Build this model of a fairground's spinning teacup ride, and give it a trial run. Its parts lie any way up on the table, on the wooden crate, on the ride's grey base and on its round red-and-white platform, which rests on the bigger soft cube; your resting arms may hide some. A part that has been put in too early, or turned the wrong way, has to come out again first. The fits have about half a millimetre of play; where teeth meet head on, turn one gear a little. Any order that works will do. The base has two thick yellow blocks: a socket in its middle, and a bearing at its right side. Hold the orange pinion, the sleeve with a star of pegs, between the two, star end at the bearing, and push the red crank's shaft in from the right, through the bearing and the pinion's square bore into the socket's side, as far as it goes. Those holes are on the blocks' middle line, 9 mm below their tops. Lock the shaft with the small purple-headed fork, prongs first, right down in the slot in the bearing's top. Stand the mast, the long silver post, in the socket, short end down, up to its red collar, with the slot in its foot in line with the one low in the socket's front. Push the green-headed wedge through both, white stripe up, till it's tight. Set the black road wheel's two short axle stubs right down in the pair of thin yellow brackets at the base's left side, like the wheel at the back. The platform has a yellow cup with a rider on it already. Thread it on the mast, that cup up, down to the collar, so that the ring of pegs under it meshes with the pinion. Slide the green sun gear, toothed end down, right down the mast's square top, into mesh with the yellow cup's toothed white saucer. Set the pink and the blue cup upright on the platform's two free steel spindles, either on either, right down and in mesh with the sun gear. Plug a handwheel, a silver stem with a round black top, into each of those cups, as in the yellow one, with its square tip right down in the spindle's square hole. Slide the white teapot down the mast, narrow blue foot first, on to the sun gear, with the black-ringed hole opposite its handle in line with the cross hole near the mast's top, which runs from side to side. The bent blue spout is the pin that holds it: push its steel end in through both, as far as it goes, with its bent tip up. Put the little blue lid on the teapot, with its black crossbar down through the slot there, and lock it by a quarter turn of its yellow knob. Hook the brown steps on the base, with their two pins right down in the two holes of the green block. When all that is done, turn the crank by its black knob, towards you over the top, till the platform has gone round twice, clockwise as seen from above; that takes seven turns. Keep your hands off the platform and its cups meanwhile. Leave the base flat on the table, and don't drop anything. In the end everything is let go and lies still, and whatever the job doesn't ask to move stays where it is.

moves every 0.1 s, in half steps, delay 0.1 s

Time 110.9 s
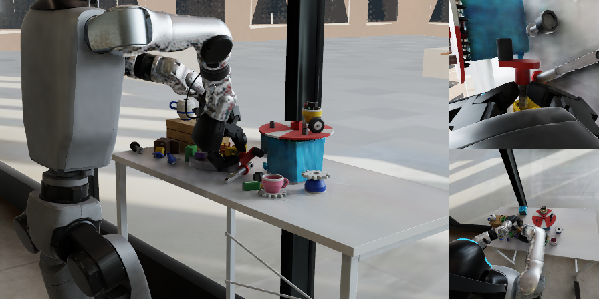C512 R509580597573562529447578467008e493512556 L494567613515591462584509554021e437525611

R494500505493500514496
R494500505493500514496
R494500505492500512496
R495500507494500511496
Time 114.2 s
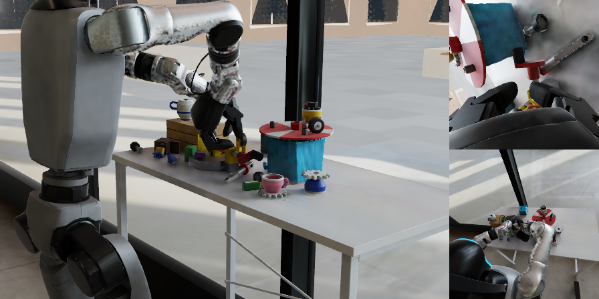C512 R506569593562574527428567483014e499503548 L494567613515591462584509554021e437525611

R486464493553524528505
R486476493555524529500
R486480496555524529500
R489492499556524528500
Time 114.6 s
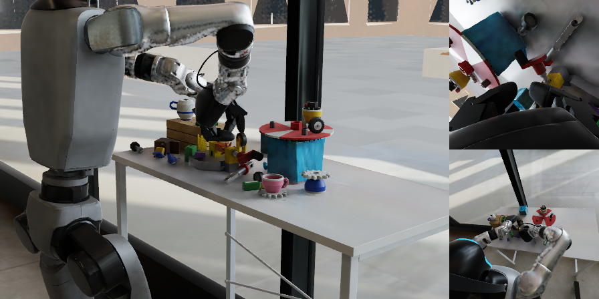C512 R506566590555574539417552519015e504506533 L494567613515591462584509554021e437525611

R493498498558524527500
R497506500555524524500
R500508500552524521500
R501512502547520517500
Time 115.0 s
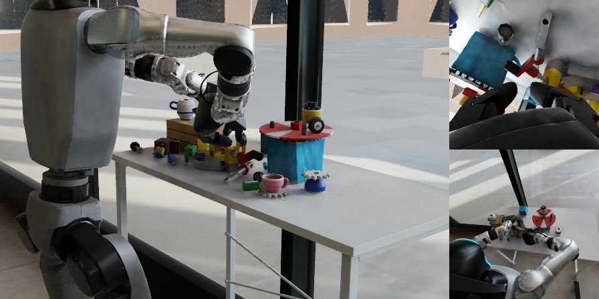C512 R505569588551570549415532543015e504515526 L494567613515591462584509554021e437525611

R504514502546520516500
R504516502540516513500
R504516502535516512500
R507514502528514510500
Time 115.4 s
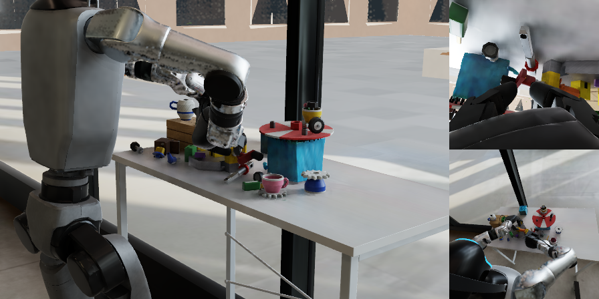C512 R505574588551563558419512558015e501526523 L494567613515591462584509554021e437525611

R506514500524512509500
R504506502515506505500
R503498503510502502500
R500494503
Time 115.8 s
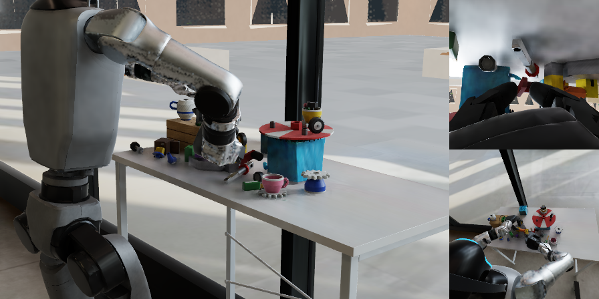C512 R506577588552559562423502563015e498532523 L494567613515591462584509554021e437525611

R496496501
R496498501
R494500500
R496498501
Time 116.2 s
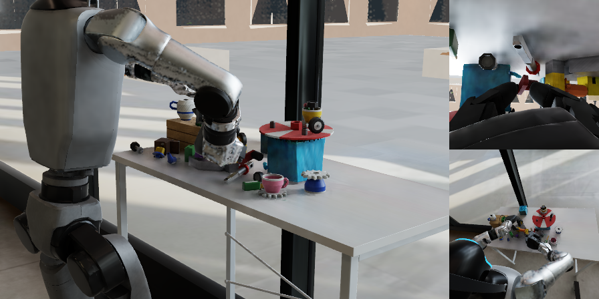C512 R506577588553558563423502563015e498532523 L494567613515591462584509554021e437525611

R496498501
R496498501
hold
hold
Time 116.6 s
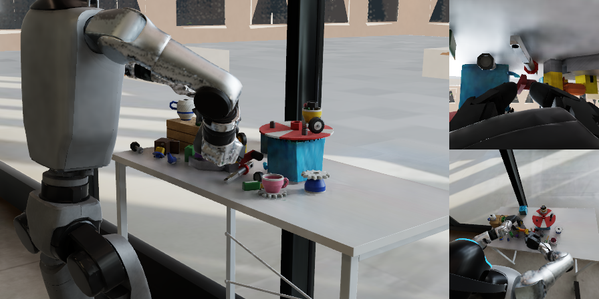C512 R505576588552558563423500563015e498533523 L494567613515591462584509554021e437525611

hold
R507508505500500503500
R512514511501498507500
R514514509501498507500
R515512508
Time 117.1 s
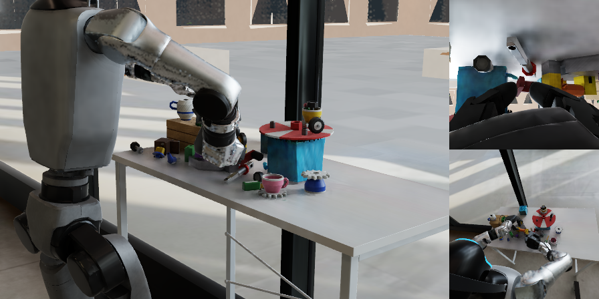C512 R506577589550558564422498562015e498533524 L494567613515591462584509554021e437525611

R512512508501500504500
R511512509501500507500
R512510508501500507500
R511510506
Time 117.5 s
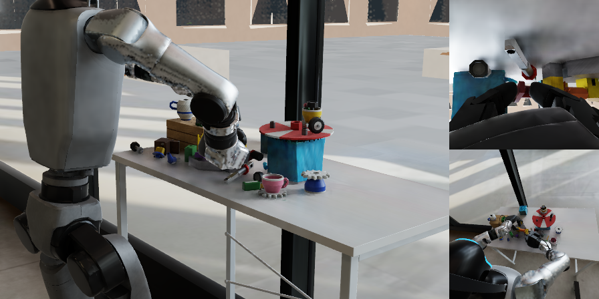C512 R508579591547560565421495562015e496535526 L494567613515591462584509554021e437525611

R511510506501498504500
R508508503
R507504502
R503502500500502500483
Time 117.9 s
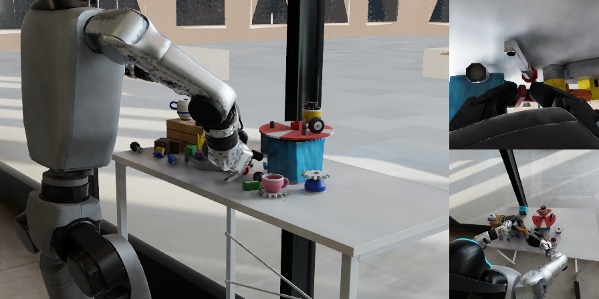C512 R509580592545560566421493561015e496536527 L494567613515591462584509554021e437525611

R501502502500502500483
R500502500500500500490
hold
hold
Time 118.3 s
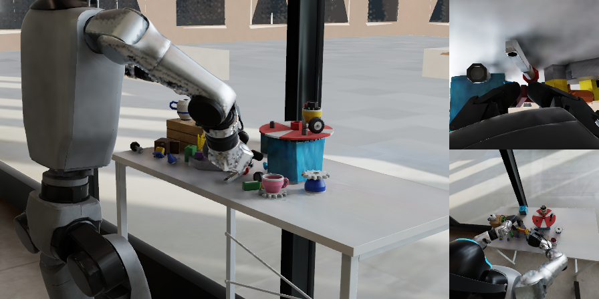C512 R509581592546560566421493561007e496536527 L494567613515591462584509554021e437525611

hold
hold
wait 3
R498498501496502498497
R496496501493504495497
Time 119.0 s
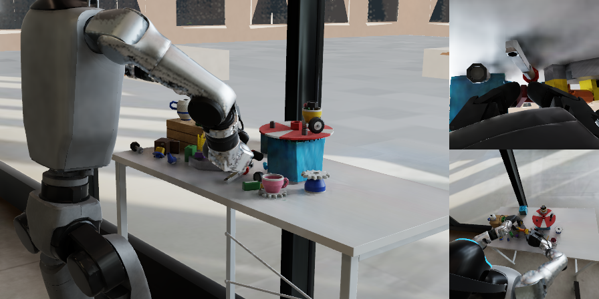C512 R509581592546560566421493561007e496536527 L494567613515591462584509554021e437525611

R496494501490504495497
R496494501492502494497
R495494504493500495497
R494496505
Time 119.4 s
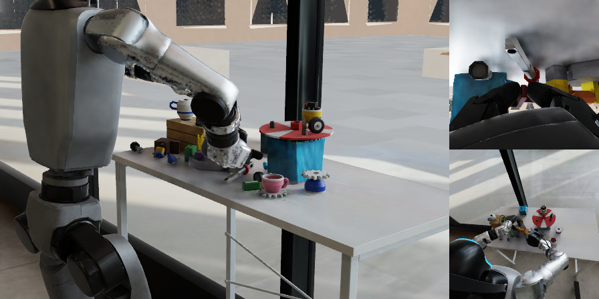C512 R509580592549562561423497564007e497535527 L494567613515591462584509554021e437525611

R492498507
R492498509
R491498511
R500500500500500500497
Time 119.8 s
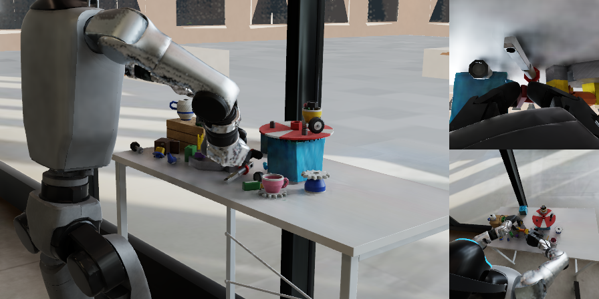C512 R509580592550563560424499565007e497534527 L494567613515591462584509554021e437525611

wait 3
R495498504
R492498507
R491500505502500496497
R491500505505500493497
R492500507506498492497
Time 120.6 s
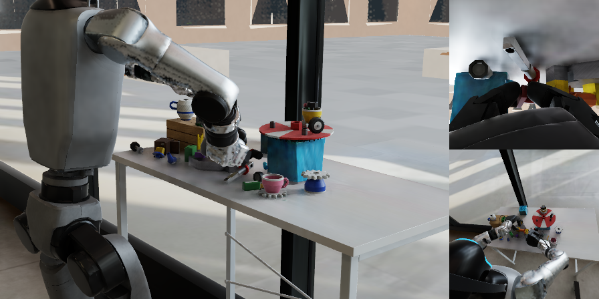C512 R509580592551562559425500566007e497535527 L494567613515591462584509554021e437525611

R495500507505496493497
R495498507498496504497
R495496507491496514497
R491496505489498521497
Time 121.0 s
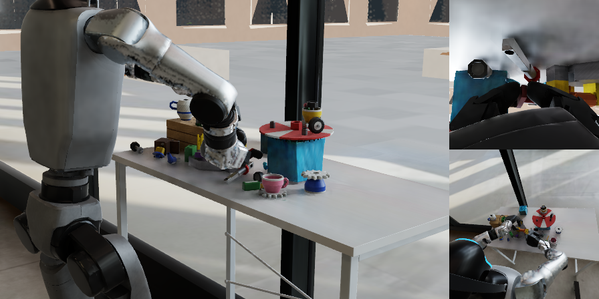C512 R509580592552560560424500565007e496535528 L494567613515591462584509554021e437525611

R491494505489500521497
R490496504496500511497
R490498504502498499497
R491500505511498485497
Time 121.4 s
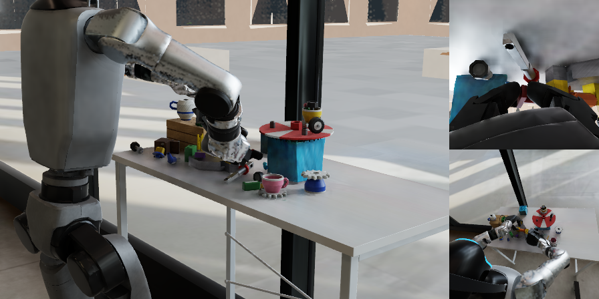C512 R509580592547568556425497566007e498533527 L494567613515591462584509554021e437525611

R491502505514496477497
R495502504513496478497
R494500505510494484497
R495498504502496499497
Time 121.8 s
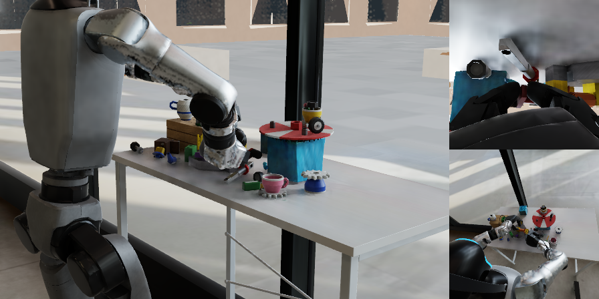C512 R509580593554559560425501566007e496536528 L494567613515591462584509554021e437525611

R495496504494496511497
R494498502492498512497
R491498502495498510497
R494498502
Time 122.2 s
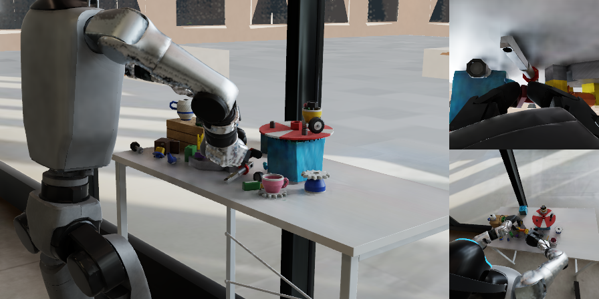C512 R509580593552562560424500565007e497535528 L494567613515591462584509554021e437525611

R494500502
R494498502
R494498502
R494498502
